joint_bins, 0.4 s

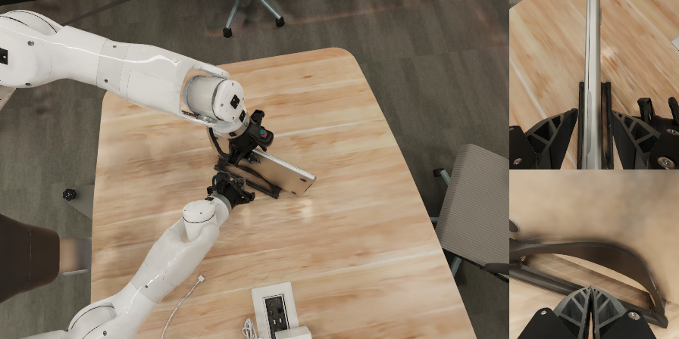R joints -42 -89 30 -54 2 30 26, 560 149 34, 45 54 -71, 89 -31 33, 0. L joints -27 -66 55 -62 -114 41 -21, 615 177 217, 35 -24 -91, -57 -82 0, 33. Camera 566 -44 971, 4 24 -97, 99 -14 1

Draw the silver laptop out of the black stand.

127 126 128 133 128 125 127 0 126 123 139 127 120 121 127 0
